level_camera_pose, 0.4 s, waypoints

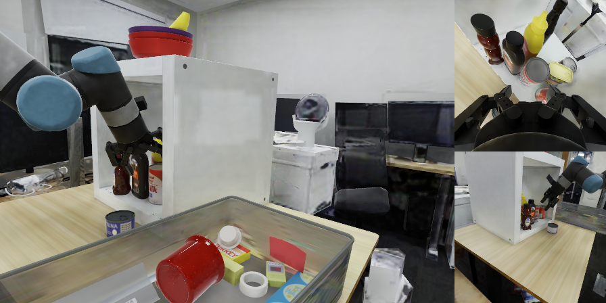R -194 179 703, 22 84 49, 95 -31 10, 85. Camera 330, 1 18 98, 100 -4 0
R452545426522584549595469510085

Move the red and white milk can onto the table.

R459550434514583554589466529085
